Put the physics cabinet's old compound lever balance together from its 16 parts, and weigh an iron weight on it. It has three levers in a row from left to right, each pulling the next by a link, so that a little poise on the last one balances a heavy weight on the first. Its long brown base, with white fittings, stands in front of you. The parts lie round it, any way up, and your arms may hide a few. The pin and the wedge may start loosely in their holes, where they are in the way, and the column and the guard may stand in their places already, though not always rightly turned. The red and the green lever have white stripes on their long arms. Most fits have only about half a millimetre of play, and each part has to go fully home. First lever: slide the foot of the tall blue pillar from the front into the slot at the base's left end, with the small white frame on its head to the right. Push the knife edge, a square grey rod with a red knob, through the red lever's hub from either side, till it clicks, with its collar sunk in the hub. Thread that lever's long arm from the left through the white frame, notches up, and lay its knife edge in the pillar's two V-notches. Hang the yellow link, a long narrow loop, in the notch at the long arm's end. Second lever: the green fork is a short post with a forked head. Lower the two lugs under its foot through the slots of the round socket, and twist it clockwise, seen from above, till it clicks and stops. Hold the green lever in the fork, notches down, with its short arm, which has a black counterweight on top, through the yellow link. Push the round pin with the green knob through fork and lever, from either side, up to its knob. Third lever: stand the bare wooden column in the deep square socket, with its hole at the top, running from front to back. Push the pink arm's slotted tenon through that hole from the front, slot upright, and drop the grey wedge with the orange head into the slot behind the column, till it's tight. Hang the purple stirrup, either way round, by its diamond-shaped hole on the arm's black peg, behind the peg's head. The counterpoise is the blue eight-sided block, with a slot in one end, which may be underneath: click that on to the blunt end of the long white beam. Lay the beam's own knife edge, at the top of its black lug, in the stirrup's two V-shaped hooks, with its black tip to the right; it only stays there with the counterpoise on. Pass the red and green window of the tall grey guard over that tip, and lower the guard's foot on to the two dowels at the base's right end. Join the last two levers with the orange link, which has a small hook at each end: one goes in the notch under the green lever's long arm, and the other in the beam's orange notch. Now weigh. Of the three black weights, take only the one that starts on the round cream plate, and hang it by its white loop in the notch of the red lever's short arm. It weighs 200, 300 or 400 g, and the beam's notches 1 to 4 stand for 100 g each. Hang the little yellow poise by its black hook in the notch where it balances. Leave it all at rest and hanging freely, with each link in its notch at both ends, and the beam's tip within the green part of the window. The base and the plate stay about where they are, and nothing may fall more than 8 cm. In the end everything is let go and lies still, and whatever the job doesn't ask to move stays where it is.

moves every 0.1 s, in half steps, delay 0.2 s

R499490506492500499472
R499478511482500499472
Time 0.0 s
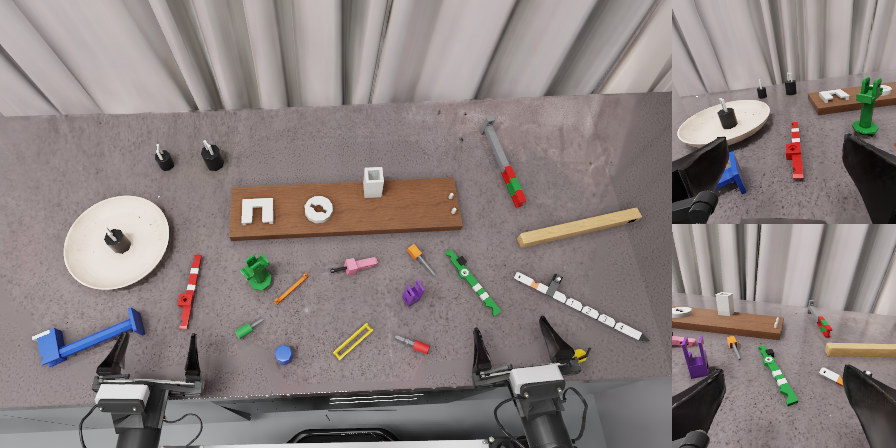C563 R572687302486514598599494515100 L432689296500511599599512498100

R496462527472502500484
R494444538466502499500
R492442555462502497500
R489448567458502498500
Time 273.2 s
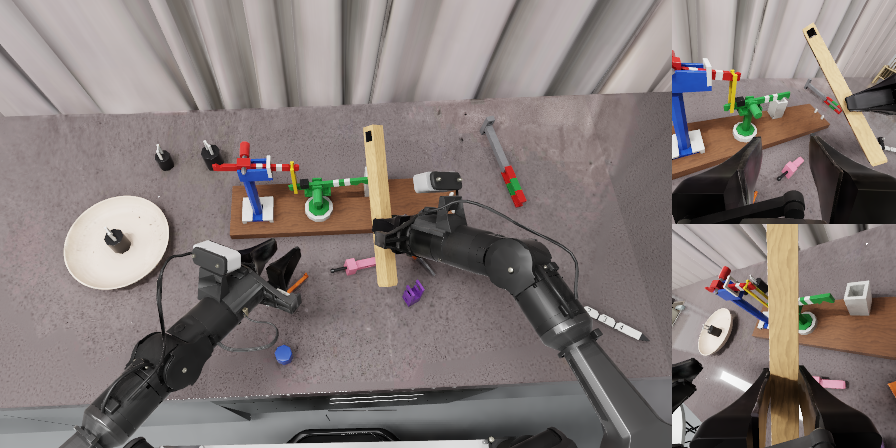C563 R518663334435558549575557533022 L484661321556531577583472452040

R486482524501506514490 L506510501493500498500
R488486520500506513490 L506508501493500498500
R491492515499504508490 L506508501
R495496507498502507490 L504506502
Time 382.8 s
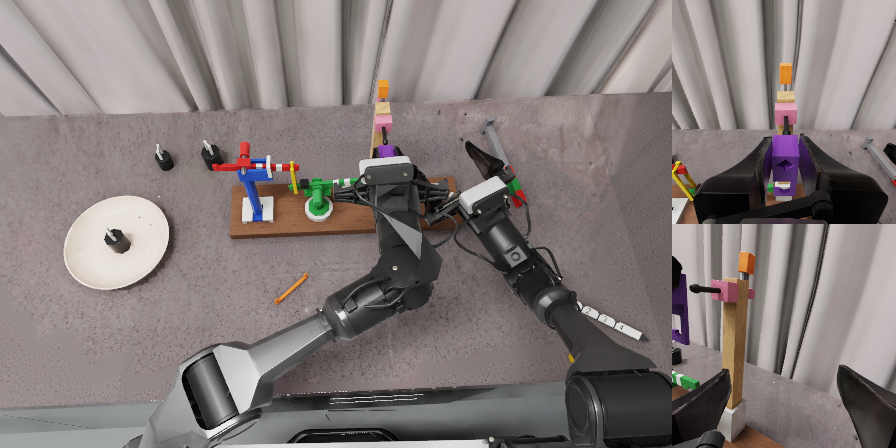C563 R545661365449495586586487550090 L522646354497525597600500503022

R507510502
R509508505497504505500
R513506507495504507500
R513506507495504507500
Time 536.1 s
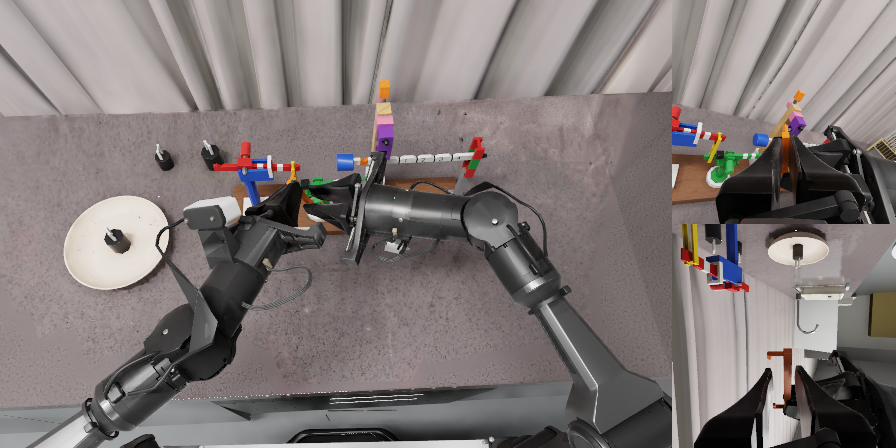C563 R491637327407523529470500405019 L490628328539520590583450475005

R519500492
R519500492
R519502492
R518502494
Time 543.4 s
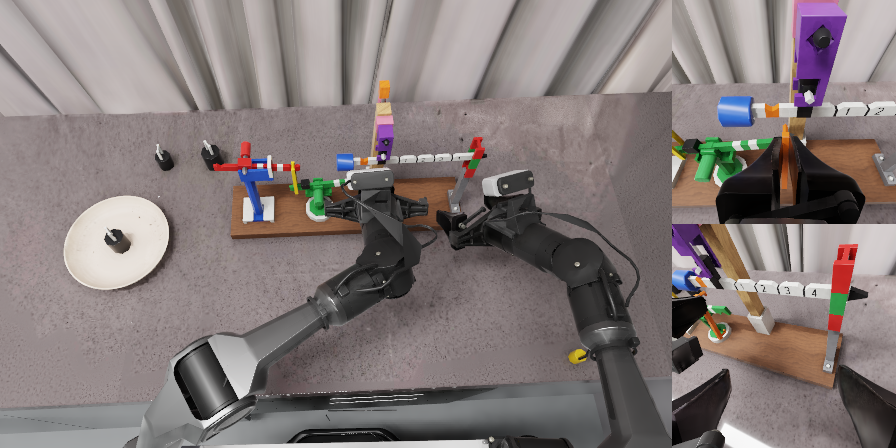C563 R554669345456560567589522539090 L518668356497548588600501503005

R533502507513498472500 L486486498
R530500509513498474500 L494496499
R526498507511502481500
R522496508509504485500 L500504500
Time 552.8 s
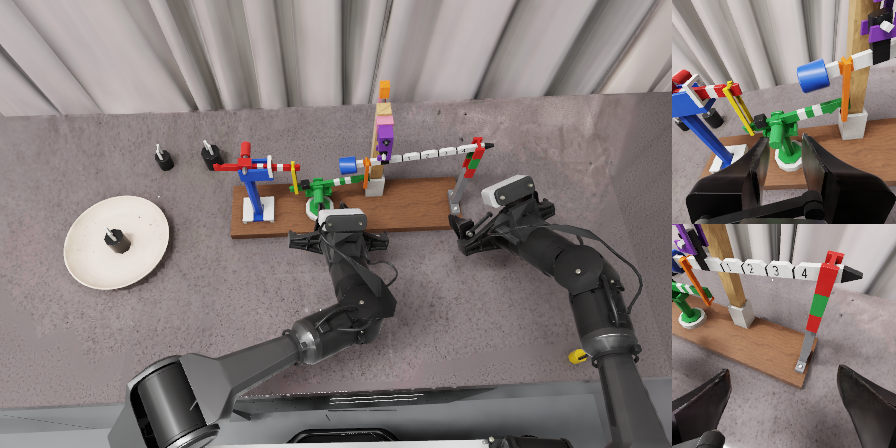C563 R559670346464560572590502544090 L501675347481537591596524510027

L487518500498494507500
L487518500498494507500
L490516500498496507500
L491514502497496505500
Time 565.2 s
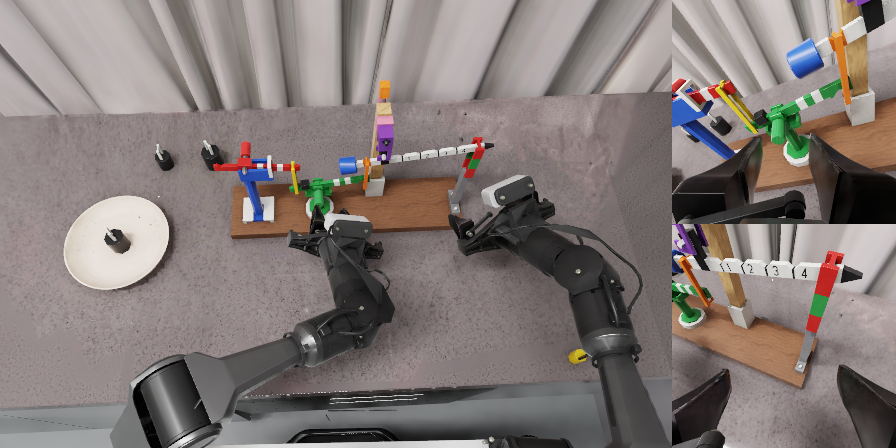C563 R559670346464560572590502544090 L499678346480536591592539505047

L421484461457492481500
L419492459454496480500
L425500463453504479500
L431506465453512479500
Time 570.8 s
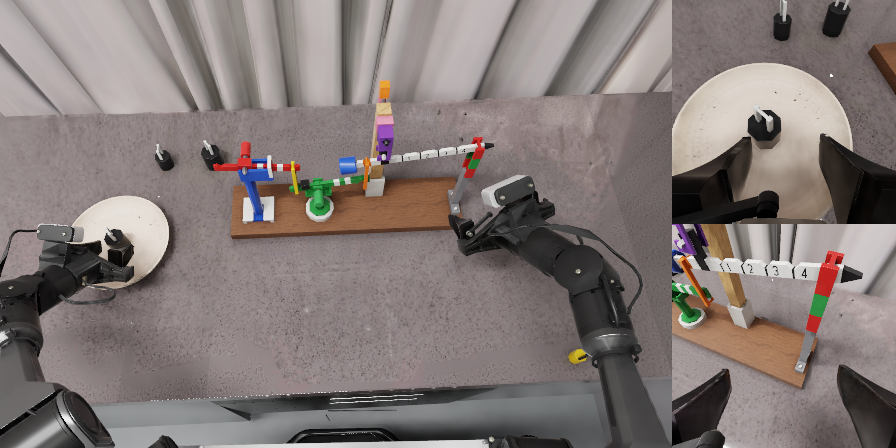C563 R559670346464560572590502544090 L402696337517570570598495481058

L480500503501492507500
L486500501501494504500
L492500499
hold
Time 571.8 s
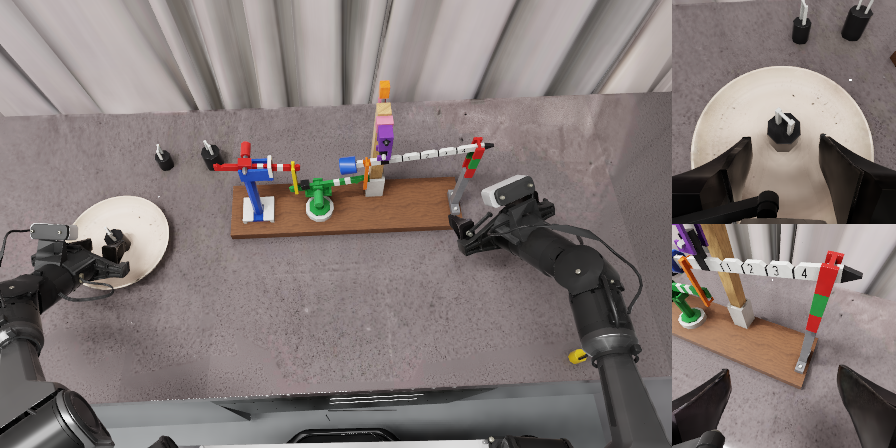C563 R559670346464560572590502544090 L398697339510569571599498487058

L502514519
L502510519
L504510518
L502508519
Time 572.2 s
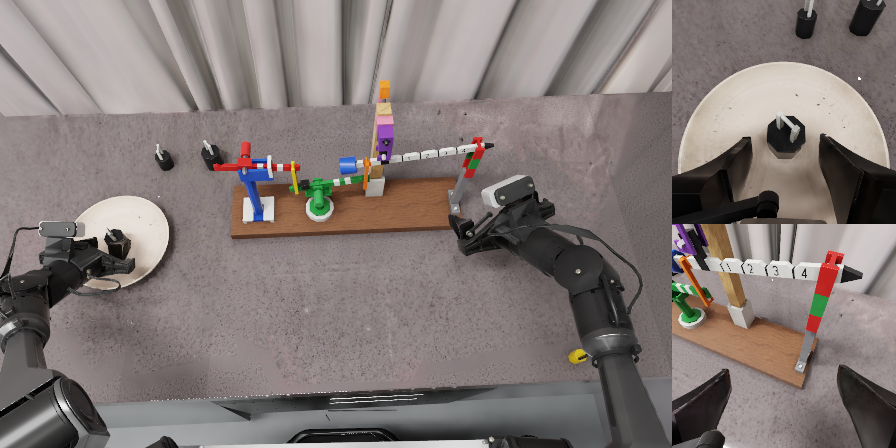C563 R559670346464560572590502544090 L398701342509570571599498489058

L502506519
L502506519500504503500
L502502516
L503496513
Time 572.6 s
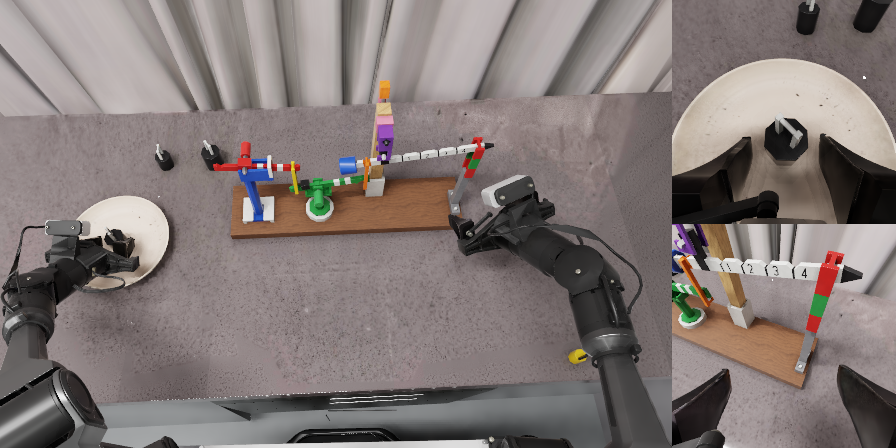C563 R559670346464560572590502544090 L399704343510571570599498489058

L502492509
L501490507
L501490507
L501490507
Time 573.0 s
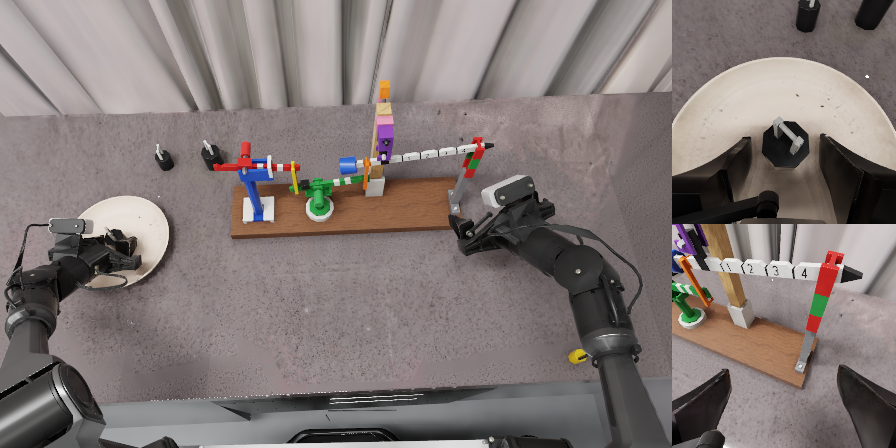C563 R559670346464560572590502544090 L399705344510571570599498488058

L501492504
L501494502
hold
hold
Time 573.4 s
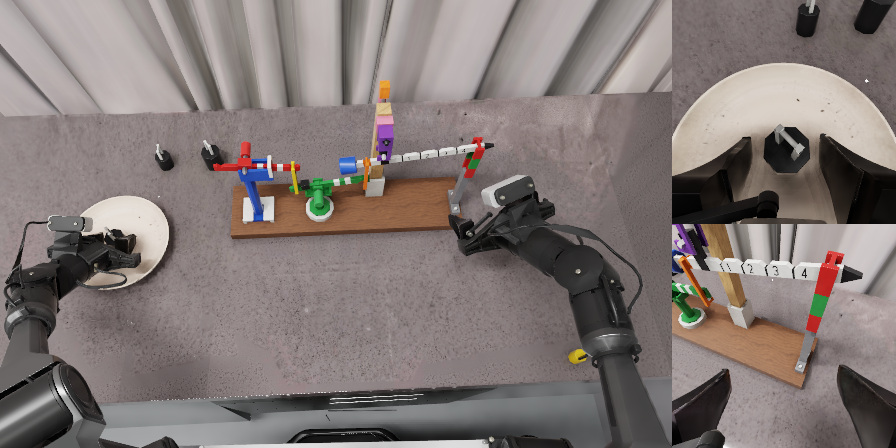C563 R559670346464560572590502544090 L399704345510571570599499488058

L502498499500502500460
L503500500500500500460
L503500500500500500460
L500500500500500500467
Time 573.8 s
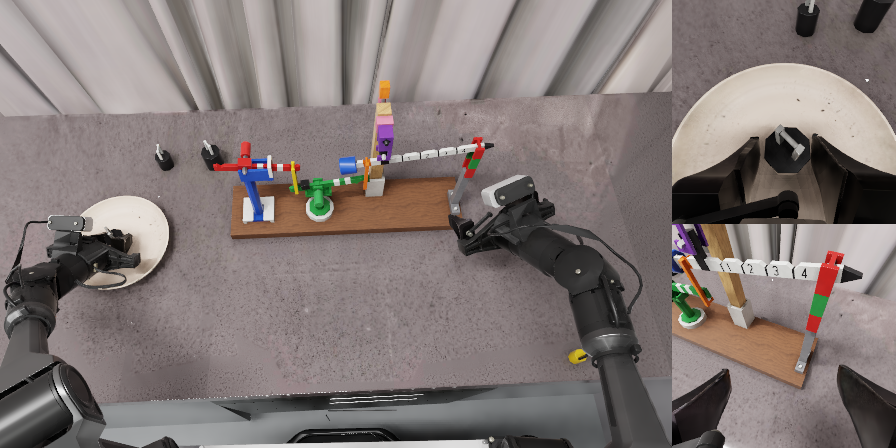C563 R559670346464560572590502544090 L399704345509571570599499487039

L500500500500500500467
L500500500500500500467
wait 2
L500484500
L500470500
L500456500
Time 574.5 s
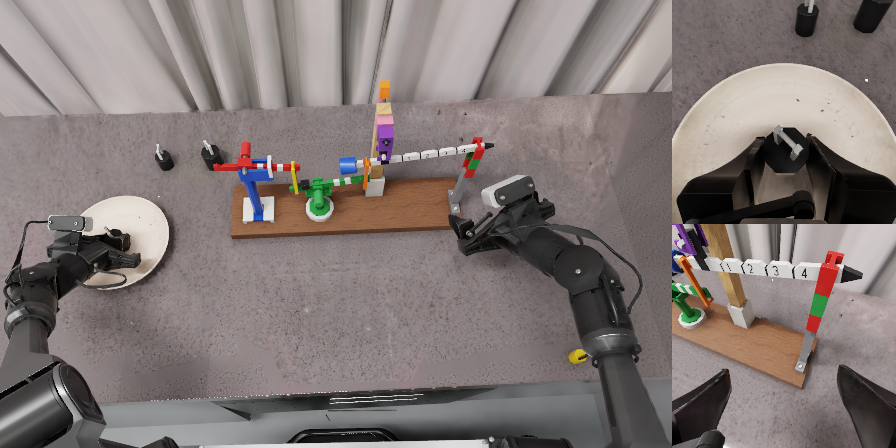C563 R559670346464560572590502544090 L399704345510571570599499487034

L500444500
L498446504506498501490
L494458505507496502490
L492470506507496502490
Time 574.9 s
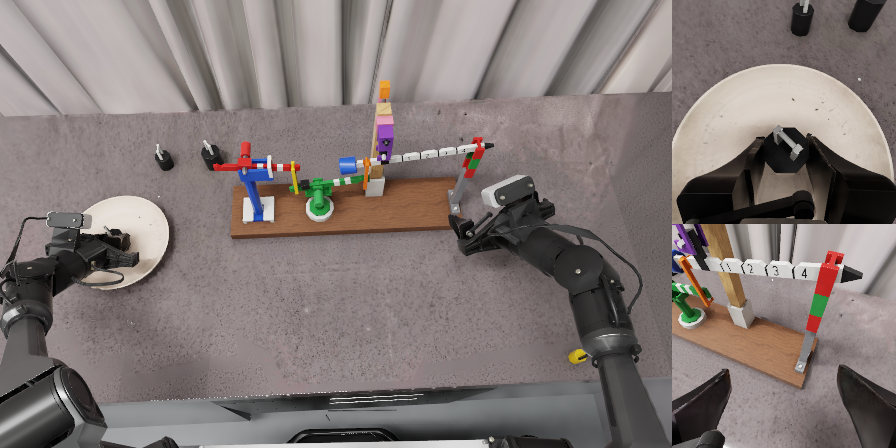C563 R559670346464560572590502544090 L400701344511573568599498486034

L492476506507496502490
L492476506507496502490
L491474507507496502490
L492478506507496502490
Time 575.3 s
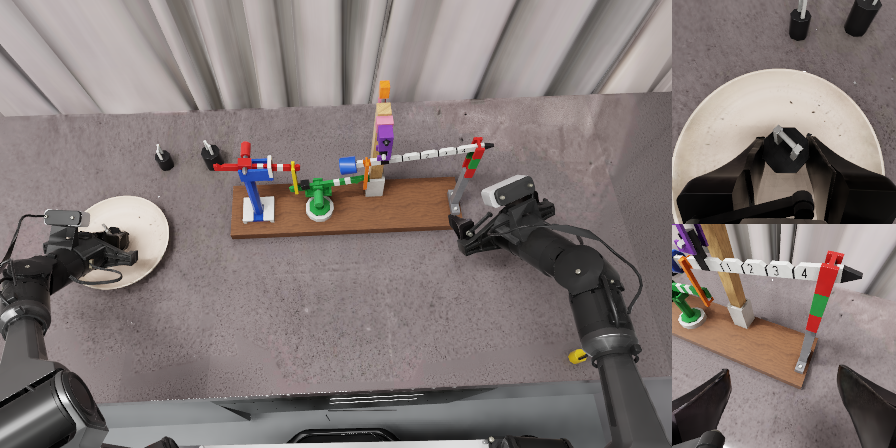C563 R559670346464560572590502544090 L400700344512573568599498486034

L494484505506496501490
L495492504
L497498502
hold
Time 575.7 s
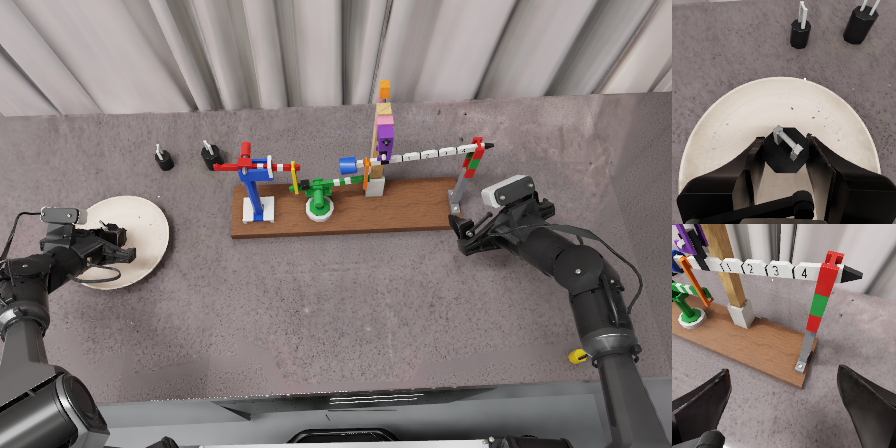C563 R559670346464560572590502544090 L400697345511571569599499486034

hold
hold
hold
hold
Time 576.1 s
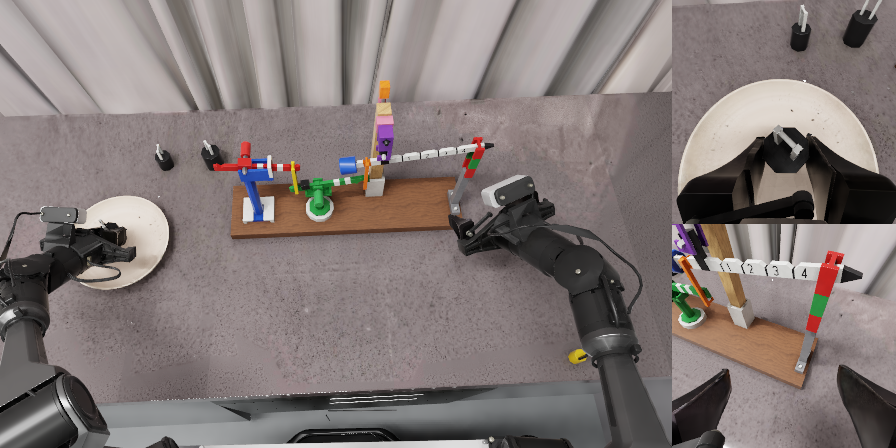C563 R559670346464560572590502544090 L400697345511571570599498487034

R482496496499492496500 L513486500
R463494496499484493500 L530470499
R443488492501474489500 L548454506500506500490
R427486489503468488500 L562444514500512500490
R437492491501472489500 L554454513500512500490
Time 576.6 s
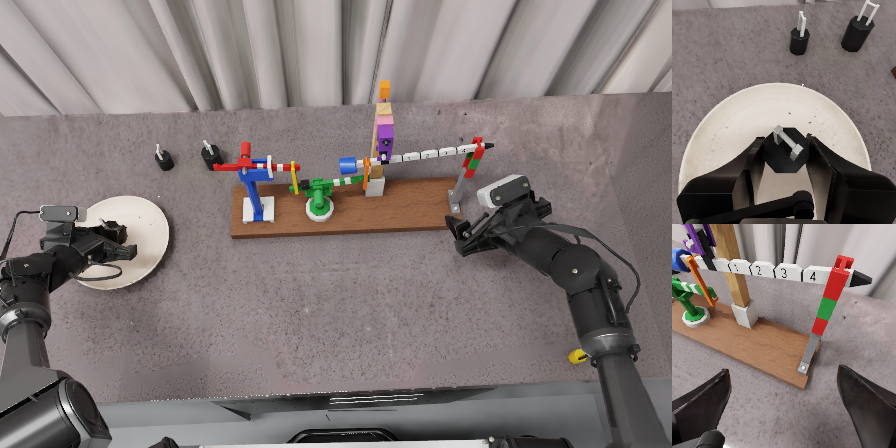C563 R556669346462560570588500547090 L402694345510570570599498488034

R436492490503472488500 L559460522500520500490
R433490489503470485500 L560464531498528501490
R437490488504472486500 L557468534498530501490
R430486486506470485500 L561472536498532501490
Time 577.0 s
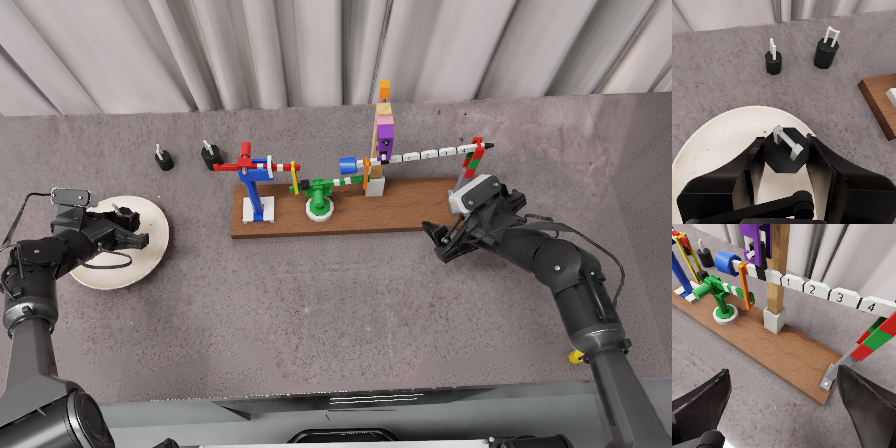C563 R545667344455561565580495560090 L411686348516569570598498479034

R425484486509468485500 L565476533497534500490
R436484490509472485500 L555482528498528501490
R434482491510472487500 L553482525498528501490
R429478490512470486500 L553482522498528501490
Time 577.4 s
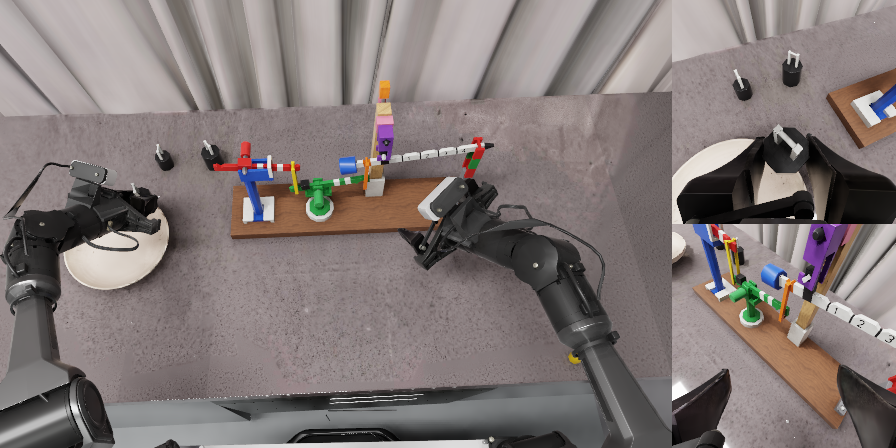C563 R533664341448562559568487573090 L420679354529569567593498462034

R435478493513474487500 L548484518498524501490
R432476495516474488500 L547484514500524503490
R428472499517474486500 L546484512500522503490
R430470502518476488500 L541486510500522503490
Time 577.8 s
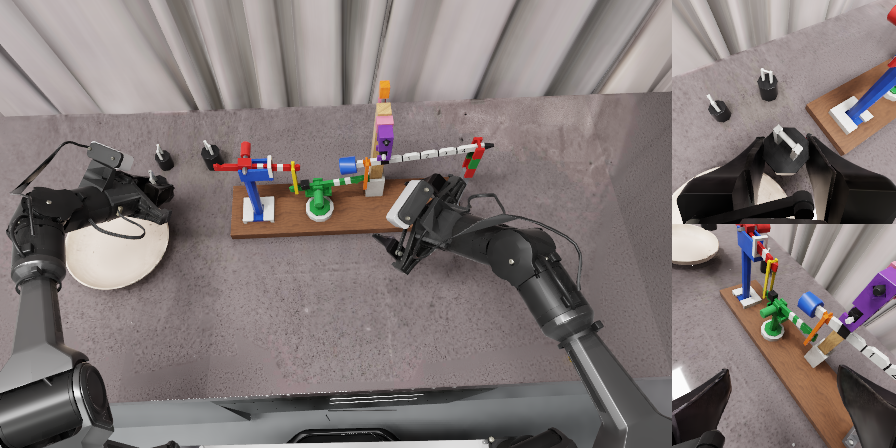C563 R521661339443562554554480581090 L427676357538569562586498450034

R429468510520478489500 L540488509500520503490
R427466517524480491500 L540490509498518501490
R425462524527480492500 L539490507498518501490
R427466540531486491500 L538490506500514500490
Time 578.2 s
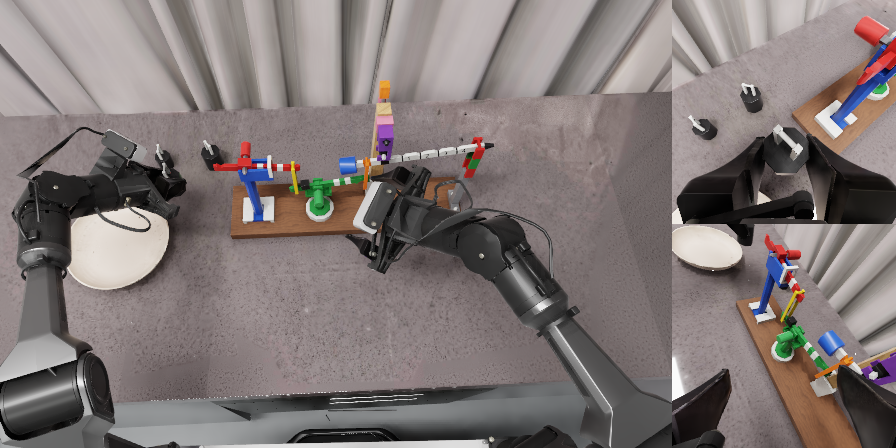C563 R508657339439562550541470586090 L433673358543570557580499440034

R430466553534490491500 L537492504500512500490
R433468561535494493500 L537494504500510500490
R436476564537496491500 L534496504500506500490
R437482563538496490500 L531498504
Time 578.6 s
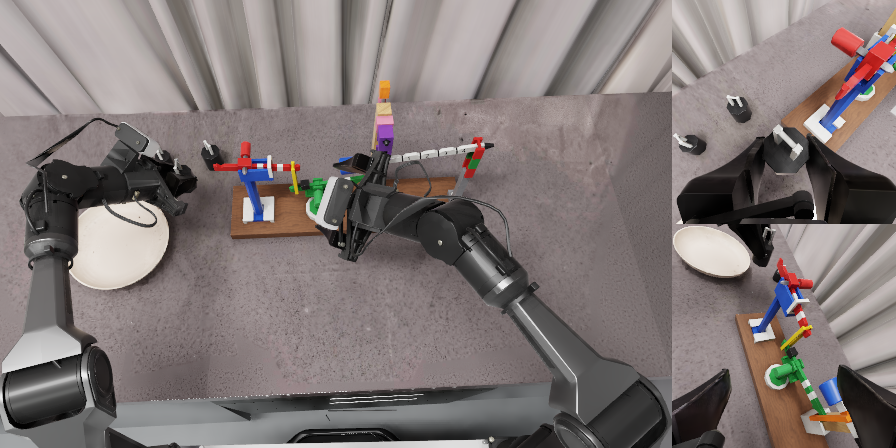C563 R495656344438560550530459586090 L438672359547570553575499434034

R442484562538498490500 L525498503
R444486549535496490500 L521496504
R451482539534496491500 L517496505
R458476528532496492500 L512496506
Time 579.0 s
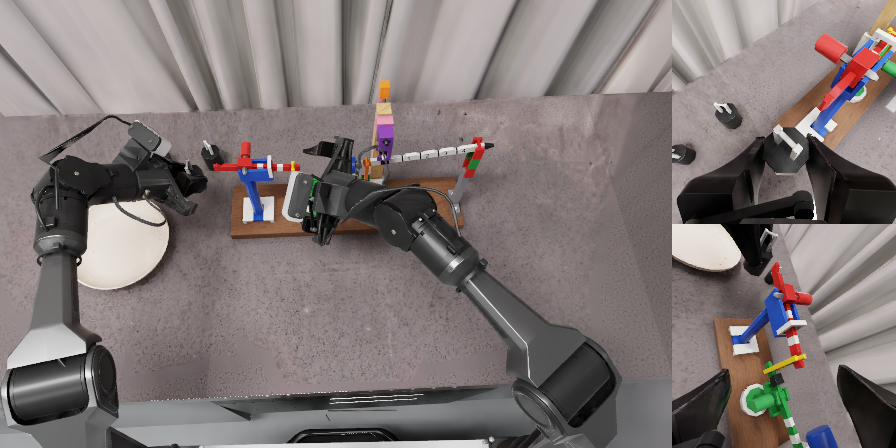C563 R485660354441559556522446581090 L442672358549571551573498432034

R466466522530496496500 L511494507
R477458516528498500500 L509494505
R482452512527498502500 L509494505
R485450510525498503500 L509494505
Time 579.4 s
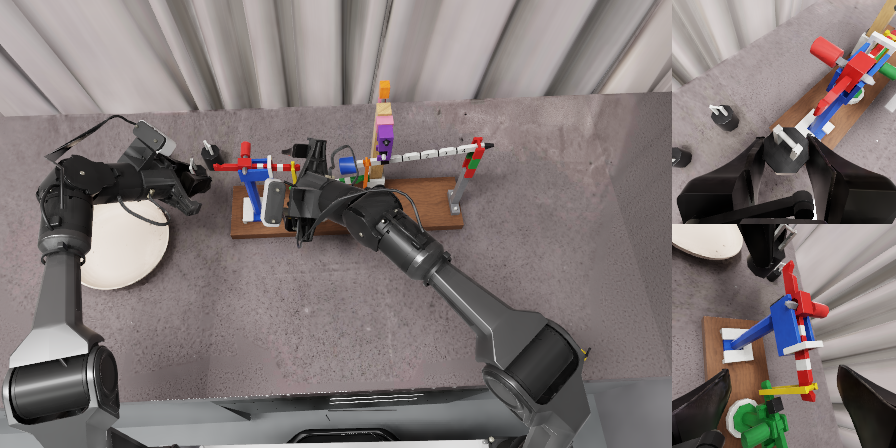C563 R477666357443559558515438577090 L444672358549571550573498432034

R486448508524498501500 L509494505
R487448506522496503500 L509494505
R487448506524496504500 L508494504
R487448506524496504500 L508494504
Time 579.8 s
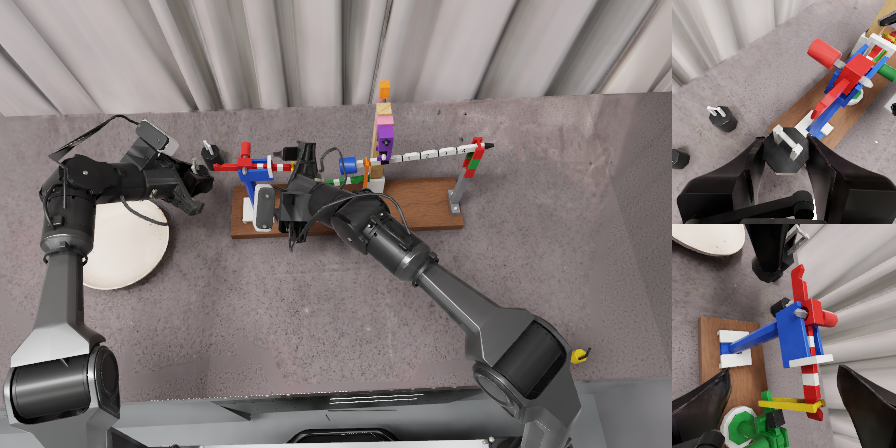C563 R474668358444558559512435575090 L445672359549571550573498432034

R489444506524498504500 L508494504
R494442505521498504500 L505494503
R498442504518498506500 L505494503
R500444503518498506500 L502494503
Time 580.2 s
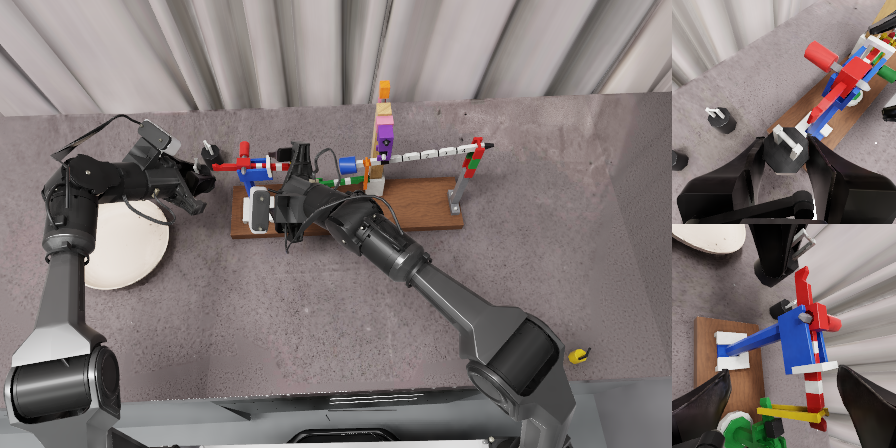C563 R472669358445557560510432573090 L446672359549571550573498432034

R501442502518498506500 L502494503
R501442502516498508500 L502496503
R501446502515498506500 L503496500
R503454500512500506500
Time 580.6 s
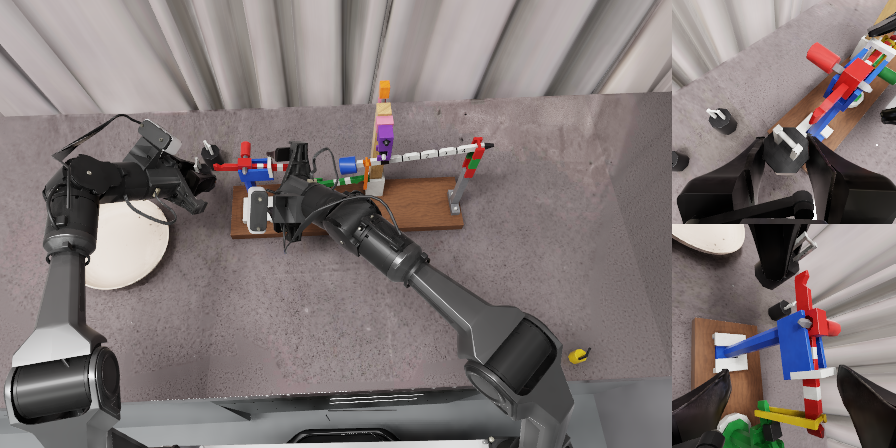C563 R472669359444556561509431572090 L446672359549571551574499432034

R503468500508500504500
R502484499
hold
hold
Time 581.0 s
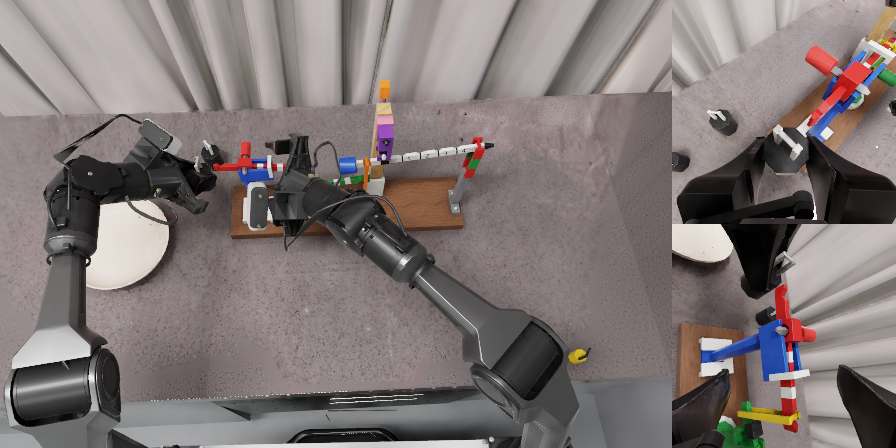C563 R472662359443551564510427568090 L446671359548571552574499433034

hold
L508502501
L516502500
L521502501500502500490
L523502500
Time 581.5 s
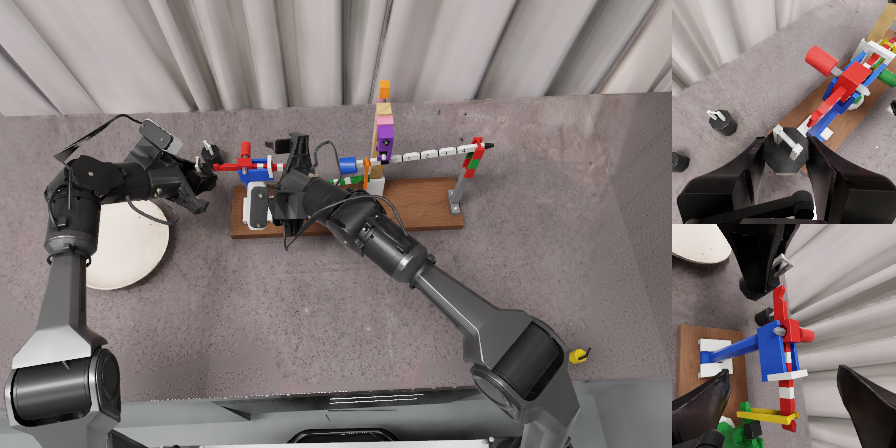C563 R472662359443551564511427568090 L447671359548570552574499433034

L523502500
L521502501
L513500500
L511500501
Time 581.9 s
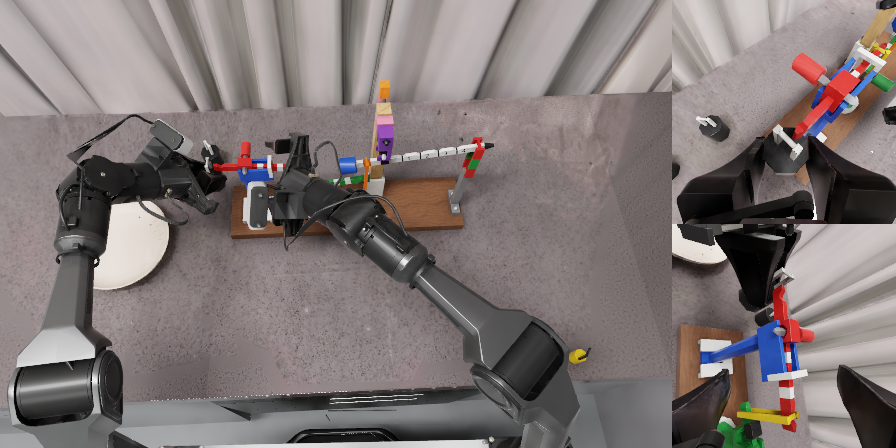C563 R472662359443551564511427568090 L451672359549570551573499432034

L511500501
L511500501
L511502501
L512500503
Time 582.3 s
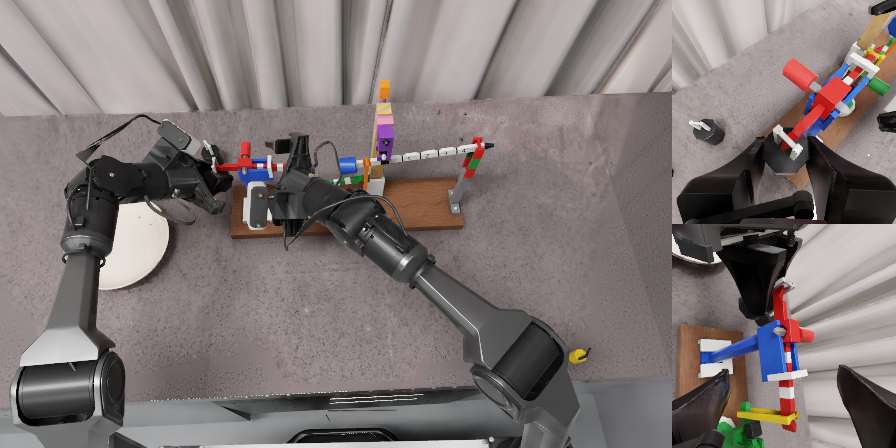C563 R472662359443551564511427568090 L453672359549571551573498432034

L510500503
L504500502
hold
hold
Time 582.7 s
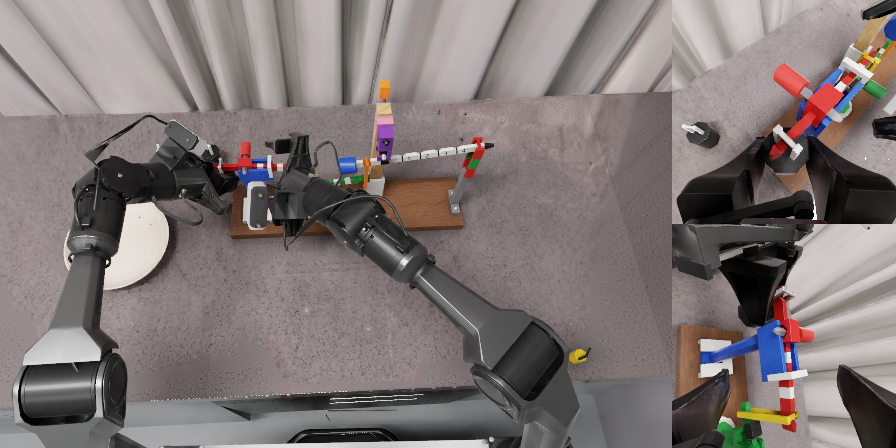C563 R472662359443551564511427568090 L456672359549571551573498432034

hold
L497498502
hold
hold
hold
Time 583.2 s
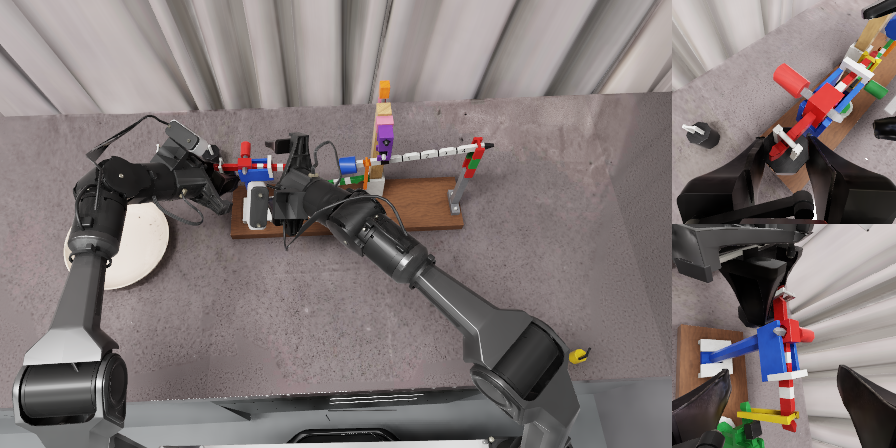C563 R472662359443551564511427568090 L456672359549571551573499432034

hold
L500502500
L498508501
L498512501
L498516501
L501516502
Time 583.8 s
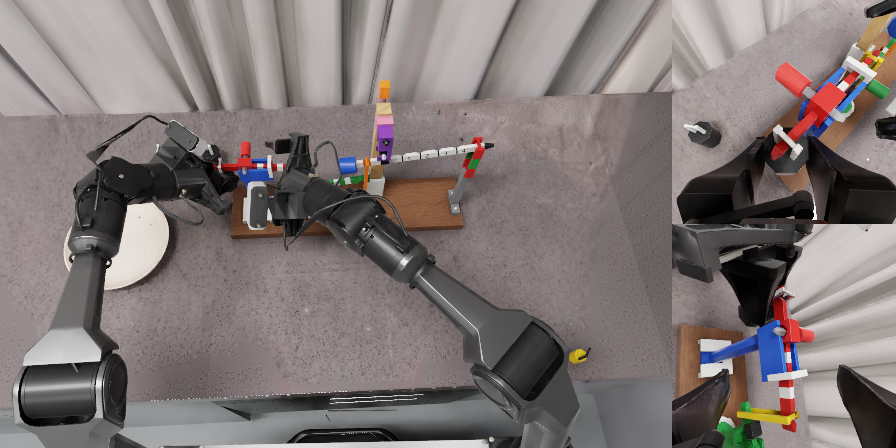C563 R472662359443551564511427568090 L455673359548571552574499432034

L501512502
L504510502
L504512502
L503510500
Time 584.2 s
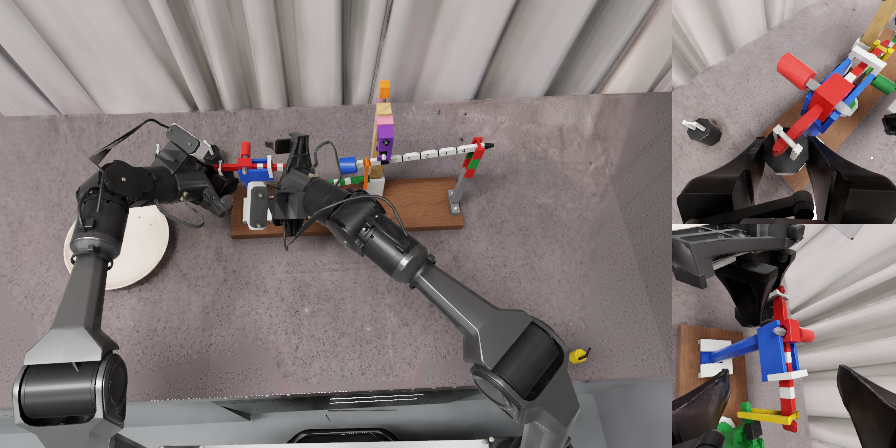C563 R472662359443551564511427568090 L455675359548571552574500433034

L503508500
L503506500
L503506500
L503506500
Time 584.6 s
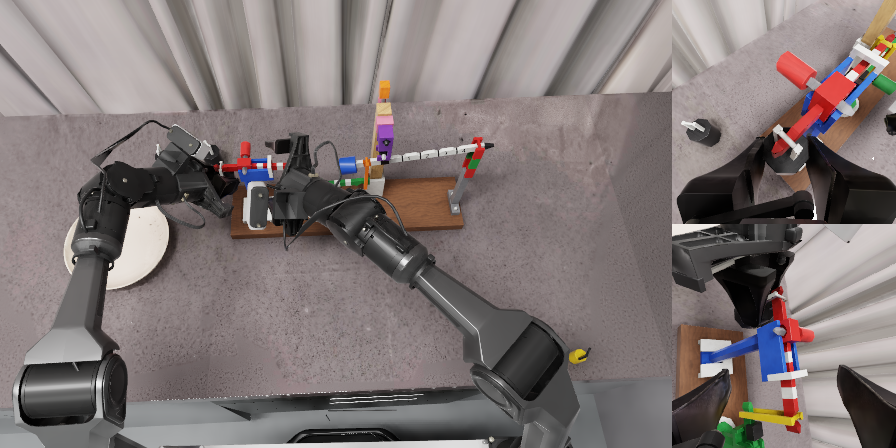C563 R472662359443551564511427568090 L455675360548571552574500433034

L503506500
L502506499
L502506499
L500506500
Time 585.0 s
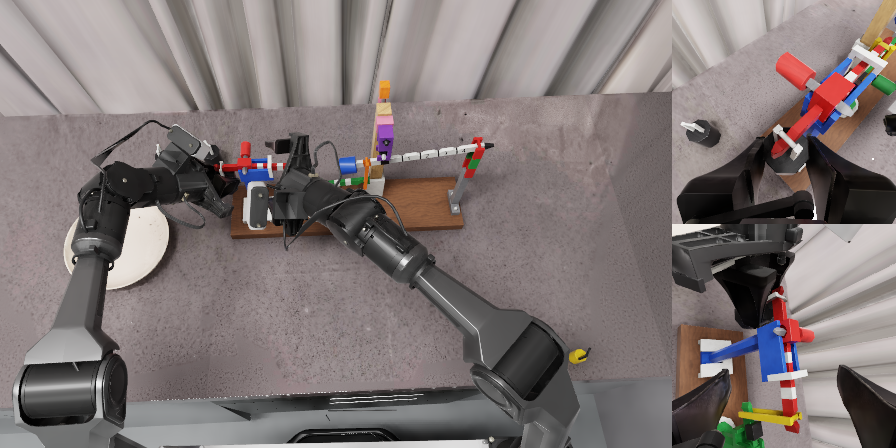C563 R472662359443551564511427568090 L455675360548571552574500432034

hold
hold
hold
L500502500500500500514
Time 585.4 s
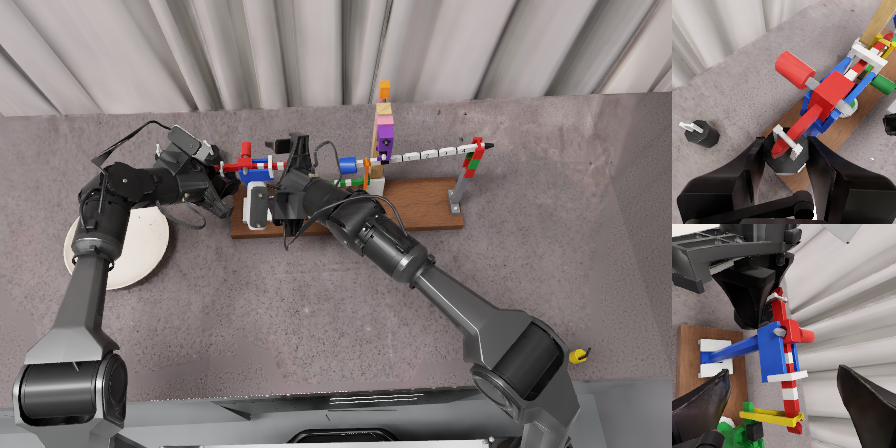C563 R472662359443551564511427568090 L455675359548570552573500432034

L500502500500500500512
L500502500500500500510
L498504497
L498504497
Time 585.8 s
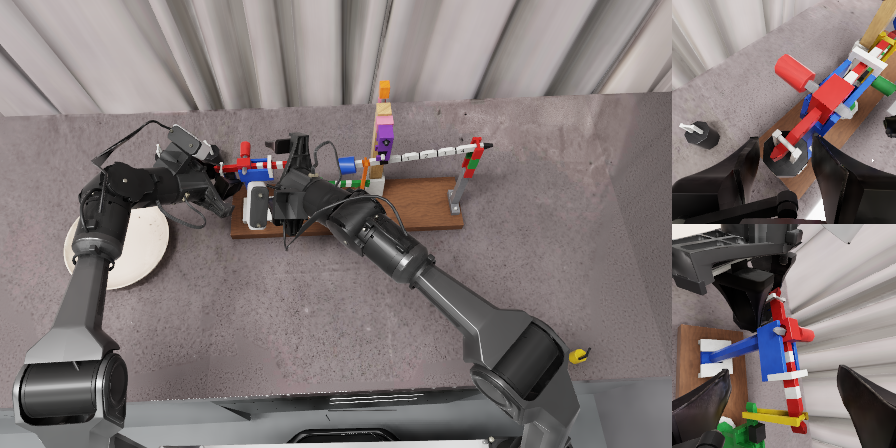C563 R472662359443551564511427568090 L456675360549570552574499432045

L498504497
L498504497
L498504497
L498504497
L498504497
L498504497
L500502497
L500502497
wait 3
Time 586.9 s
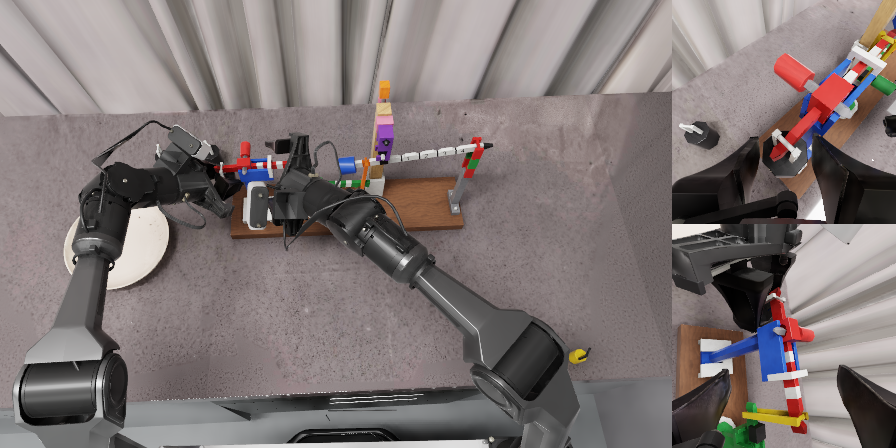C563 R472662359443551564511427568090 L456675360549570552573500432045

R512494496495504504460 L496494495
R524488489490510510460 L493490491
R544480478481516518468 L484478482
R559474468475522523488 L479470476
